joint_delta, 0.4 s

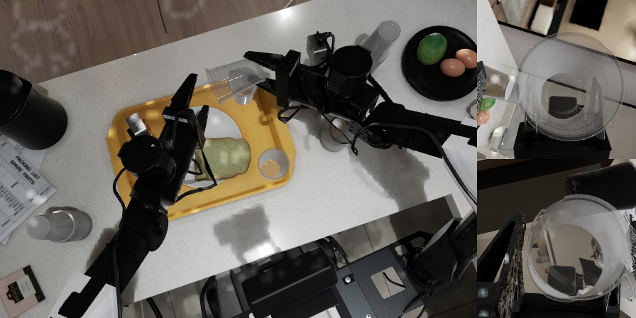R joints 25 95 -70 -28 16 90, 473 -99 267, 73 64 -23, -29 0 -96, 55. L joints -40 105 -82 -24 1 -88, 466 5 267, 73 -64 -23, 30 0 95, 90. Camera 239 30 865, 16 -7 -99, -40 -92 0

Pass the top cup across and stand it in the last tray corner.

R501500500500500500498 L483516471513516499495
